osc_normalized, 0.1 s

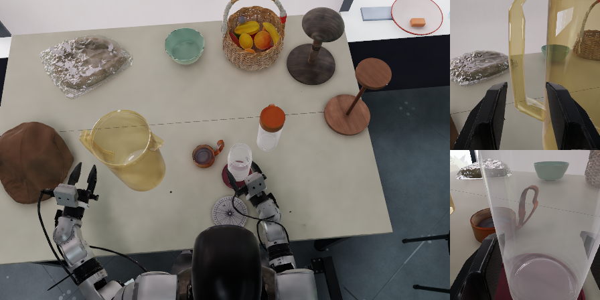R 345 -37 55, 88 48 -1, 48 -88 -1, 63. L 307 363 171, 99 -16 2, -16 -99 -1, 33. Camera -3 -5 1077, 36 1 -93, -2 -100 -1

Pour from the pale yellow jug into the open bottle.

[0.000, 0.000, 0.000, 0.000, 0.000, 0.000, 0.45, -0.003, 0.000, 0.000, 0.004, -0.003, 0.003, 0.19]
